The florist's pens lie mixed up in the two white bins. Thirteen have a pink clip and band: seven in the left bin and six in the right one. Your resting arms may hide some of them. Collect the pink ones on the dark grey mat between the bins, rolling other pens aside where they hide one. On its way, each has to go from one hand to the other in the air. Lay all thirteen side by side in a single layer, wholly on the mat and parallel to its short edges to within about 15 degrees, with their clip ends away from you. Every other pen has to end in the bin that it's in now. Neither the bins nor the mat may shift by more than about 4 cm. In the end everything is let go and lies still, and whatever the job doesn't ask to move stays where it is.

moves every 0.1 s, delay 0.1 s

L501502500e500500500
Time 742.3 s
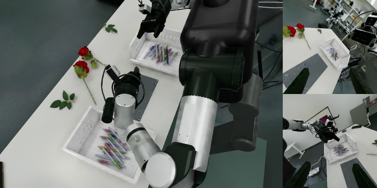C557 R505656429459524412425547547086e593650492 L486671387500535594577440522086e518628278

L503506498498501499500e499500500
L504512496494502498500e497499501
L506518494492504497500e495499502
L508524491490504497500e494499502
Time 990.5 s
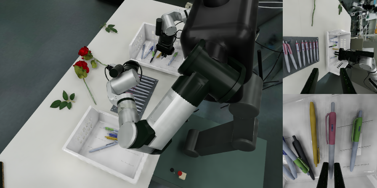C557 R536743485500600500583500444010e594652490 L490696417512559580523420556044e499649307

hold
hold
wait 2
R499500499e501500499
R496499495499497501492e500501499
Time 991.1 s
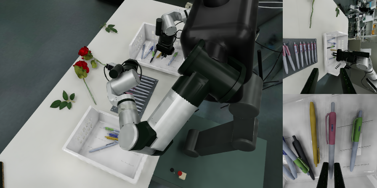C557 R536743485500600500583500444010e594652490 L489695417511558581523419554044e499649306

R492498489497494503492e499501499
R487497483495491504492e497501500
R484495478493487505492e495502499
R480493474492485507492e494503499
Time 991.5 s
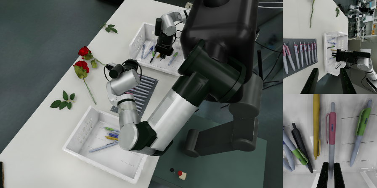C557 R533742480497600494589500454010e593653490 L489695417511558581523419554044e499649306

R477491471492484508492e494503499
R476488467492481509492e492503499
R475486464491480511492e492503498
R475484462491479512492e491503498
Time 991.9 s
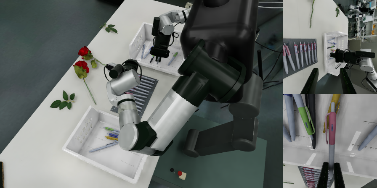C557 R524738468488597480597507479010e590653489 L489695417511558581523419554044e499649306

R475481461491478513492e490503498
R474478459491477515492e490504498
R475476459492477516492e490504498
R477474459492477517492e489503498
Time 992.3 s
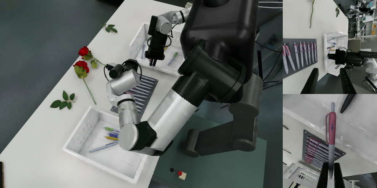C557 R514730451479590462596527511010e587655489 L489695417511558581523419554044e499649306

R478472460492478518492e489503498
R480471461493479518492e489503498
R482470462493480518492e489503498
R484470464493481518492e490503498
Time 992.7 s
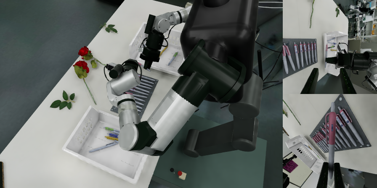C557 R506718435472578445577553536010e583656488 L489695417511558581523419554044e499649306

R486470467494483518492e491502498
R488471470495485518492e492502498
R490472473495486517492e492502498
R492475476496487515492e492501498
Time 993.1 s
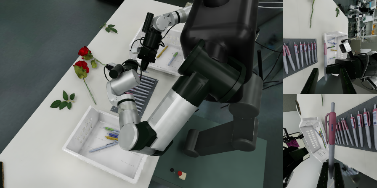C557 R501706422469565431549573547010e580656487 L489695417511558581523419554044e499649306

R493477479497490514492e493501498
R494480482497492512492e494501499
R496484485497493510492e495501499
R497488489498495507492e496501499
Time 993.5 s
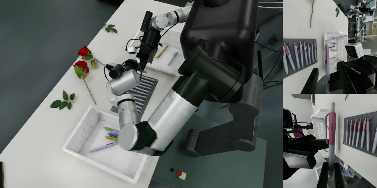C557 R498697414468556424527583549010e577657487 L489695417511558581523419554044e499649306

R499493493499497503492e498501499
R499497497e499500499
hold
hold
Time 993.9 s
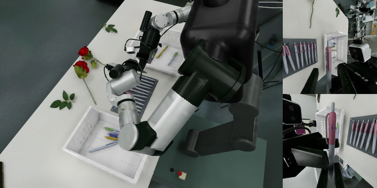C557 R498694412468553422521584549010e576657486 L489695417511558581523419554044e499649306

hold
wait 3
L500501500500500500468
L500501500500500500468
L500501500500500500468
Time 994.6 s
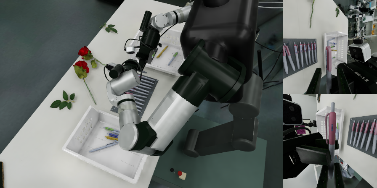C557 R498694412468553422521585549010e576657486 L489695417511558581523419554024e499649306

L500501500500500500484
L501500500500500499491
L501500500500500499491
L501500500500501500491
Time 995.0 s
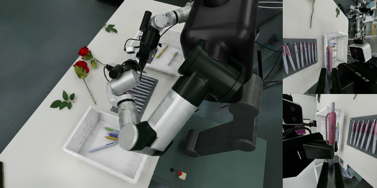C557 R498694412468553422521585549010e576657486 L489695417511558581523419554009e499649306

R500500500500500501538
R500500500500501501538
R502498502500501500527
R503495504500500500508
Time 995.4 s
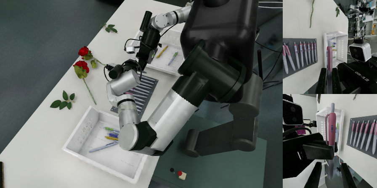C557 R498694412467553422521585549042e576657486 L489695417512558581523419554009e499649306

R502495506
R502496506
R503496505
R503496504
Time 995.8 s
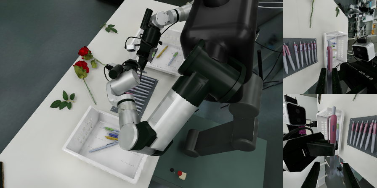C557 R498692414467553422521585549046e577656488 L489695417512558581523419554009e499649306

R502497504
R502497504
R502497503
R502498502
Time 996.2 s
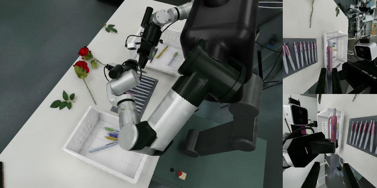C557 R499691416467553422521585549046e578655489 L489695417512558581523419554009e499649306

R502498502
R502498503
R502498503
R502498502
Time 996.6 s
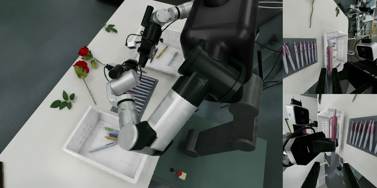C557 R499690416467553422521585549046e579654489 L489695417512558581523419554009e499649306

R502498502
R502498503
R502498503
R502498502
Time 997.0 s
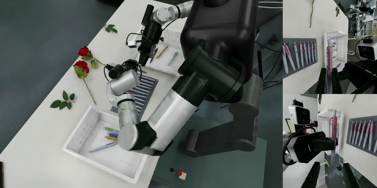C557 R500689417467553422521585549046e579654490 L489695417512558581523419554009e499649306

R502498502
R502498502
R501499501
hold
